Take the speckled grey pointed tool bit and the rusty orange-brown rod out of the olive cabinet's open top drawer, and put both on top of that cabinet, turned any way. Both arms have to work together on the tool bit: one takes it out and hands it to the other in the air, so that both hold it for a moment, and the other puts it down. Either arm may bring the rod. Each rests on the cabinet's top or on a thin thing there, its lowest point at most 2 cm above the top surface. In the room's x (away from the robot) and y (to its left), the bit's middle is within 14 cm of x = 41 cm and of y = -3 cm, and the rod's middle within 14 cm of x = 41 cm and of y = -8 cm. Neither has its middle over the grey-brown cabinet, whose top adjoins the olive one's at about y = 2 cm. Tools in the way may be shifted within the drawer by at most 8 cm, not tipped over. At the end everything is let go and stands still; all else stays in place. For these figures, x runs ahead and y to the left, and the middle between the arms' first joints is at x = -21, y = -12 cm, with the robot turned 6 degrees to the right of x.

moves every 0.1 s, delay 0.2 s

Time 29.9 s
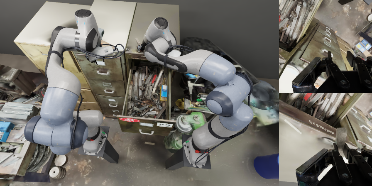C559 R508693453479589541410498457019e595641330 L439684414496599514411502454042e424647291

R474517560495515497490 L499512501501505503500
R477519553496513497490 L499512501501505503500
R480524546497509497490 L499512501501505503500
R483528540499505497490 L499512501501505503500
R487525530500503497490 L500511500500504503500
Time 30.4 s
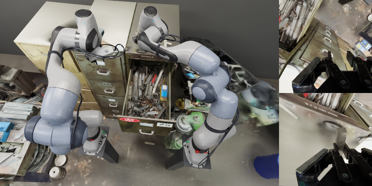C559 R503694469487592537404498472019e586651350 L439684414495599514411502454042e424647291

R490528523501502497490 L500507499
R493528517501501497490 L500503499
R494529514501501497490
R494525513501501497490
R494525513502501497490
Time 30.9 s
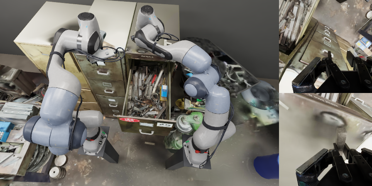C559 R501698476488593536403497474019e581659358 L439687414493599514410500457042e423647290

R494525513502501497490
R493526513502501497490
R493527514503501498490
R493528514503501498490
R493527513503501498490
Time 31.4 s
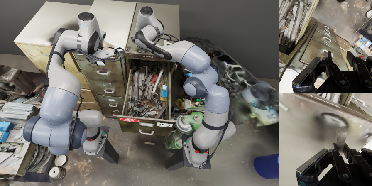C559 R501701476488593535403497475019e581660358 L439687414493599514409500458042e423647290

R494526511502501497490
R495523509502501497490
R495521509503500497490
R495520509503500497490
R495520509503500497490
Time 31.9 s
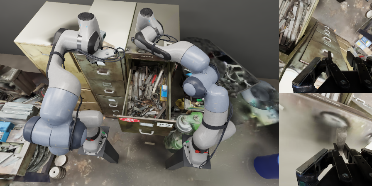C559 R500703478488593535403497475019e581661359 L439687414493599514409500458042e423647290

R496520508502501497490
R496520508502501497490
R496520508502501497490
R496520508502500497490
R496520508502500497490
R495519507502500497490
R495515506502501498490
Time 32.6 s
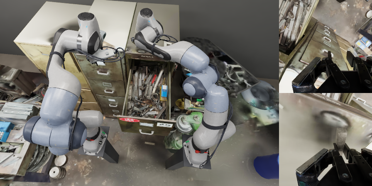C559 R500704478488593535403497475019e581661359 L439687414493599514409500458042e423647290

R496513506502501498490
R496511506
R497511506
R497511506
R496511506
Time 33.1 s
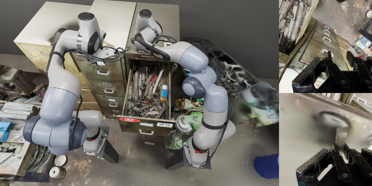C559 R500705478489593536403498475019e580661360 L439687414493599514409500458042e423647290

R496511506
R496511506
R496511506
R496511506
R496511505
R497508504
R499504502
R500502502
R500502502
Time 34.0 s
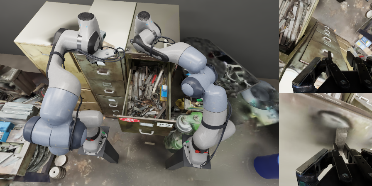C559 R499708479491592537403500476019e579662360 L439687414493599514409500458042e423647290

R500502502500500500525
R500502502500500500525
R500502502500500500525
R500503500500500500516
R501504500
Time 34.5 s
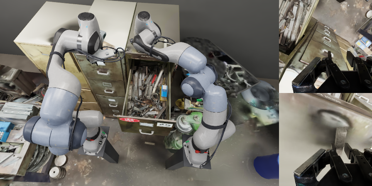C559 R499707480490592538403500475033e579662360 L439687414493599514409500458042e423647290

R501505499
R502505499
R502505499
R502505499
R502505498
R501505498
R501505498
R504490486
R507475474
R512471461
R519475449
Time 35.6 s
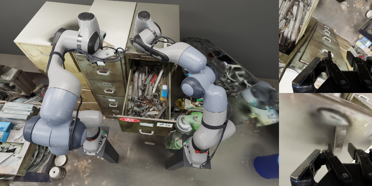C559 R498706480489592539403499475044e579661359 L439687414493599514409500458042e423647290

R523485443496500498500
R527498439495500498500
R530506438495500499500
R531510438496500499500
R527512448496500500500
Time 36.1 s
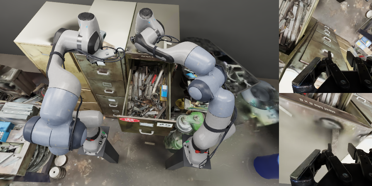C559 R501695468490591541403500475044e584652349 L439687414493599514409500458042e423647290

R527513447496501500500
R527514446497501500500
R528514443
R529520442497500500508
R530525442498500501508
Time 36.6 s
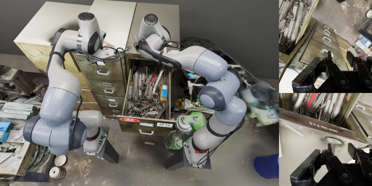C559 R508695454491591539403501475044e591643335 L439687414493599514409500458042e423647290

R527526451498501501507
R526535458501504501500
R524542463503506501500
R521541469503507501500
R520546476504507499500
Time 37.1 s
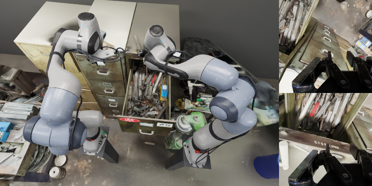C559 R514701440490591540403500476051e597638321 L439687414493599514409500458042e423647290

R519547482505507499500
R518551486506508499500
R516539488504506499500
R515540489504506499500
R514541492505506499500
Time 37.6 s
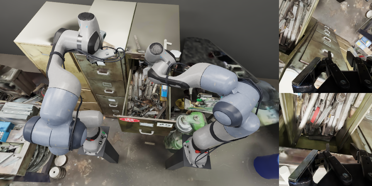C559 R516717435493588547401500485051e598638317 L439687414493599514409500458042e423647290

R514547493506507500500
R512542493503505500500
R510546495503505500500
R509547499503506500500
R508553500504507500500
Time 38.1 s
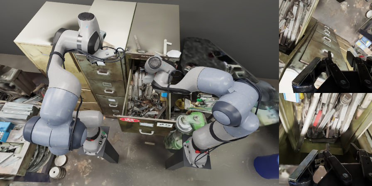C559 R519730433496584554400500492051e598638318 L439687414493599514409500458042e423647290

R507544499502505501500
R506545503501505501500
R507544508502505500500
R507546512503505500500
R504547519501504500500
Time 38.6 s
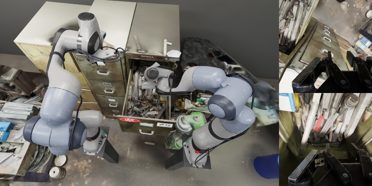C559 R520744435500581559400500499051e595640326 L439687414493599514409500458042e423647290

R502546526
R502544533
R501542538
R500540541
R499537540
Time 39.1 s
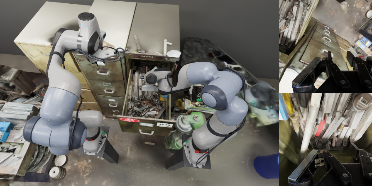C559 R522759441502579561400500502051e593644338 L439687414493599514409500458042e423647290

R498530532
R498526528
R498522524
R499519521
R500517518
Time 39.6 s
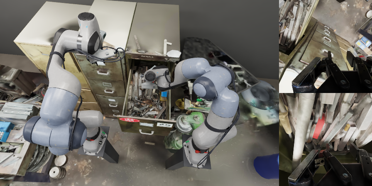C559 R522770453502579561400501503051e590652352 L439687414493599514409500458042e423647290

R500515515
R500513512
R500511510
R500511509
R500510509
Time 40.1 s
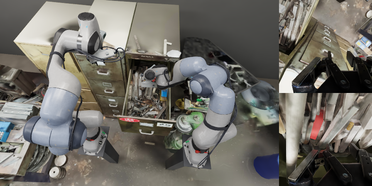C559 R522775459502579561400501503051e589656358 L439687414493599514409500458042e423647290

R501511509
R501509507
R501508504
R500506502
R501505501
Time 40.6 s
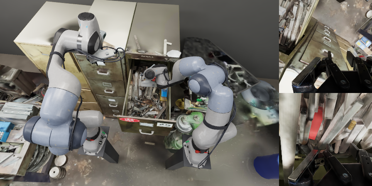C559 R522777462502579561400500503051e588658360 L439687414493599514409500458042e423647290

R501504500
R501504500
R501504500
R501504500
R501504500
R501504500
R501503500
hold
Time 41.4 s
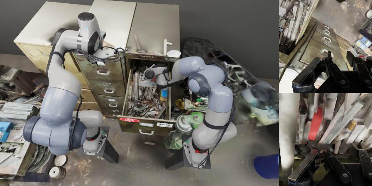C559 R522778463502579561400500503051e588659361 L439687414493599514409500458042e423647290

hold
hold
hold
R499501504500500501490
R498503507500500501490
R498505511500500500471
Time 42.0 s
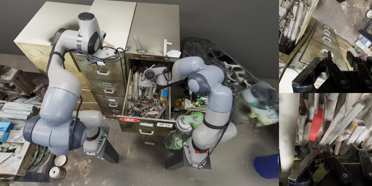C559 R522778463502580560400500503051e588659361 L439687414493599514409500458042e423647290

R497508512500500500480
R496509513500500500482
R496510513
R497510512
R497511512
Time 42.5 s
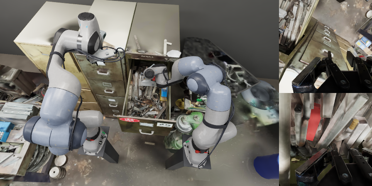C559 R522780466502579561400499504021e588661364 L439687414493599514409500458042e423647290

R498512511
R498512510
R497512509
R497511508
R497509507
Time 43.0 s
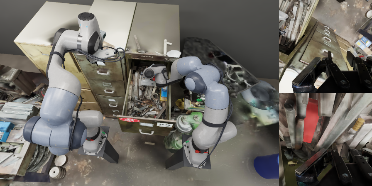C559 R521784470502580561400499504022e587665367 L439687414493599514409500458042e423647290

R497508507
R497507507
R498508507
R499507505
R499504503
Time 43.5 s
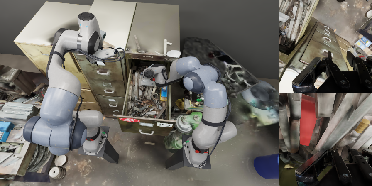C559 R521787472502580561400499504022e586668370 L439687414493599514409500458042e423647290

R499502502
hold
hold
hold
hold
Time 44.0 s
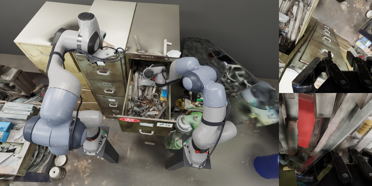C559 R521789473502580560400499504022e586670371 L439687414493599514409500458042e423647290

hold
hold
R499500499500499499478
R499500499500499499478
R500500499500499500480
R501500500500500499484
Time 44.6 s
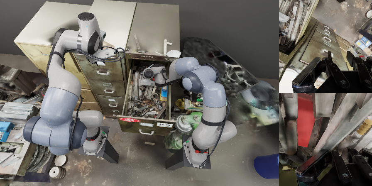C559 R521789474502579561400500503018e585670370 L439687414493599514409500458042e423647290

R501500500500500499484
R501500500500500499484
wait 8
R500494501502500500490
R500488503505501500490
R500482504507501500490
R501476506509502500490
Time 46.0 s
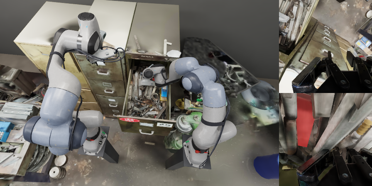C559 R520789473502579561400500503016e585670370 L439687414493599514409500458042e423647290

R501472505509503501490
R501468504509504501490
R501467502508504502490
R501467499507504502490
R501468497506504502490
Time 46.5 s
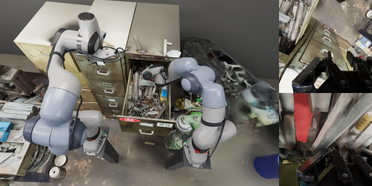C559 R520786475504575566400502504016e583669369 L439687414493599514409500458042e423647290

R501469495505504502490
R501469492505505503490
R501469491504505503490
R501469489504505503490
R501469488504505503490
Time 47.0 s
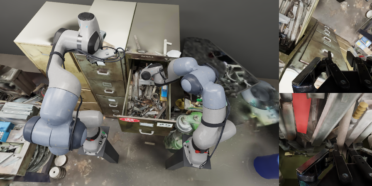C559 R520781476507571570400503506016e583667367 L439687414493599514409500458042e423647290

R504475488503505503490
R506480488502504502490
R508485489501503502490
R509487490501503502490
R509487491501503502490
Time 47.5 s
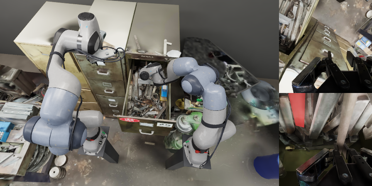C559 R518776476507569572400502508016e582665365 L439687414493599514409500458042e423647290

R509486491501503502490
R508486492501503502490
R508486492501503502490
R508481487499503502490
R507477482498503503490
R507473477497503502490
R506470473496501502490
R507469469495501501490
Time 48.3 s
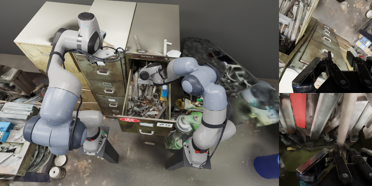C559 R518775475508570571401501510016e582664364 L439687414493599514409500458042e423647290

R508469467495500501490
R509467459495500501490
R511465453496500501490
R512463447496500501490
R513469457
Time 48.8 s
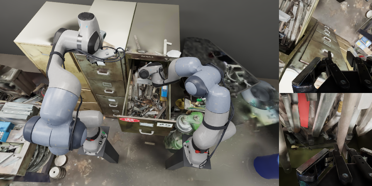C559 R516768467507573568401500511016e584658358 L439687414493599514409500458042e423647290

R514469456497500500490
R515469455
R514467451497499500490
R514471460
R515469458
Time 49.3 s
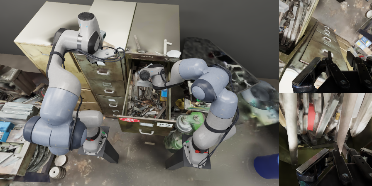C559 R516761454506576565400500510016e587650348 L439687414493599514409500458042e423647290

R515468456498500500490
R514467451
R514471461
R515462458499500500490
R516455455498500500490
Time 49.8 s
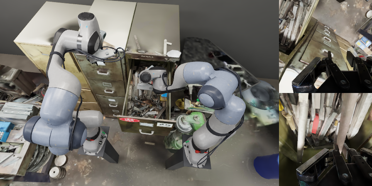C559 R516754440505578562400500508016e590644337 L439687414493599514409500458042e423647290

R514442457497499500490
R514431460499498499490
R515421470500498499490
R515417479500498499490
R514416486499497500490
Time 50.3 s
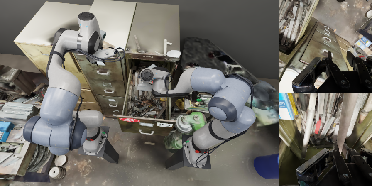C559 R516739428503582558400500506016e595639322 L439687414493599514409500458042e423647290

R511416492499497500490
R508417498499497501490
R505418501498497501490
R504429511498497501490
R503439520498498502490
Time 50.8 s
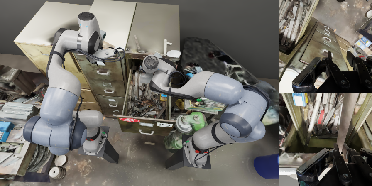C559 R519711424502583556400501502016e602637307 L439687414493599514409500458042e423647290

R502457533
R501472542
R498485542
R497494547
R497496551
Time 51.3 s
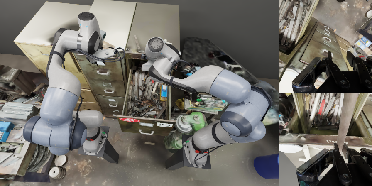C559 R521693432501583555400501500016e602637309 L439687414493599514409500458042e423647290

R498495554
R498493543
R499492545
R499491547
R500490552
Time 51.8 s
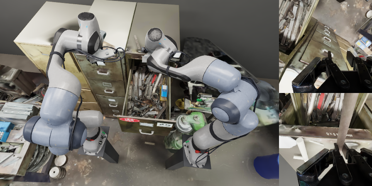C559 R521695447501585553400500501016e598638321 L439687414493599514409500458042e423647290

R501489543
R501490546
R500491549
R501491554
R501490545
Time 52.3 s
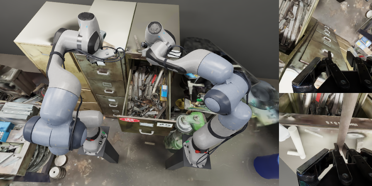C559 R521696461500585552400500501016e594641332 L439687414493599514409500458042e423647290

R502491547
R502491549
R503490553
R503489543
R503492546
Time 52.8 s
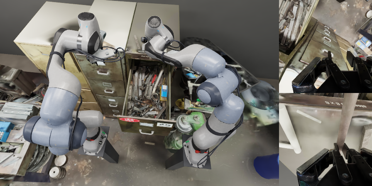C559 R521697475500585552400500500016e591646343 L439687414493599514409500458042e423647290

R502495548
R503495545
R503499542
R503502537
R503499526
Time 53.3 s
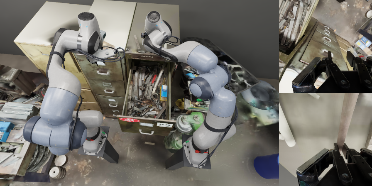C559 R521700489500585552400500500016e587654354 L439687414493599514409500458042e423647290

R503500520
R504500515
R504500513
R504496511503500500490
R504495512504500500490
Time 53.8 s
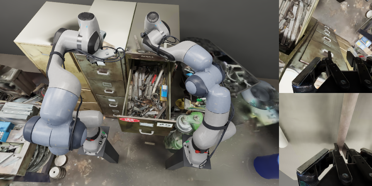C559 R521705495500586552400500500016e585659360 L439687414493599514409500458042e423647290

R503495512504500501490
R503497512504500501490
R503499512504500501490
R503502512503500501490
R503503511503500501490
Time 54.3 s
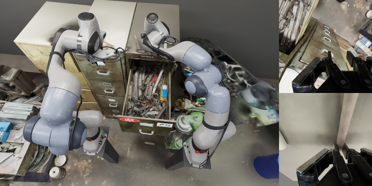C559 R521707496501586552400501500016e585660360 L439687414493599514409500458042e423647290

R503501510503500501490
R504501510503500501490
R504501510503500501490
R504501510503500501490
R504501510503500501490
R504501510503500501490
R504501508
R503501507
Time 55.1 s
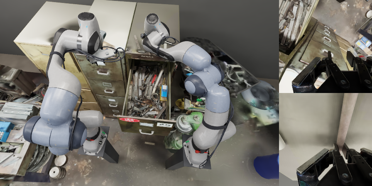C559 R521708497501585553400501500016e584660361 L439687414493599514409500458042e423647290

R503501505
R503501504
R503501504
R503501504501501501526
R503501504501501501526
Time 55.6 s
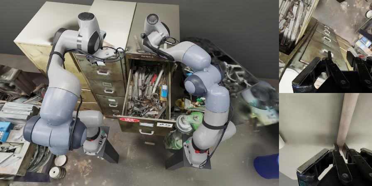C559 R521708498500584554400501499016e584660361 L439687414493599514409500458042e423647290

R503501504501501501526
R503500502501501501516
R502499501
R501498500
R501498499
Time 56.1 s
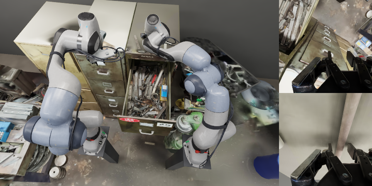C559 R522708499500584554400501499042e585661361 L439687414493599514409500458042e423647290

R501498498
R501498498
R501498498
R501498498
R501498498
R502482488
R504467477
R512454464
R521449452
R529458445497501500500
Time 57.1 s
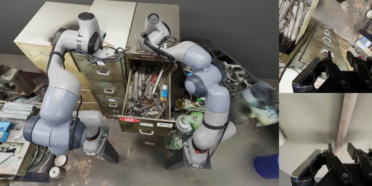C559 R522704499499583556400500499042e585659360 L439687414493599514409500458042e423647290

R533468443496501500500
R534479446495500500500
R527489455495500499500
R523493460495499499500
R518495465495498499500
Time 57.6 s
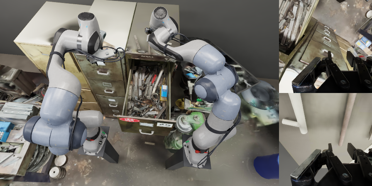C559 R530687486500582558400499501042e591648347 L439687414493599514409500458042e423647290

R516495469496498500500
R515495472496498500500
R513495474496498500500
R511496476496498500500
R509496478496498500500
